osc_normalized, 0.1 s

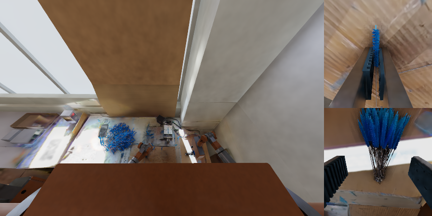R 321 -294 77, 0 0 -100, -100 -10 0, 70. L 295 163 13, 0 0 -100, 65 -76 0, 5. Base. Camera 60 0 985, 66 0 -75, 0 -100 -1

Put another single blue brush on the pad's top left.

[0.000, 0.000, 0.000, 0.000, 0.000, 0.000, -0.59, 0.007, 0.015, 0.036, 0.004, -0.001, 0.005, 1.00, 0.000, 0.000, 0.000]
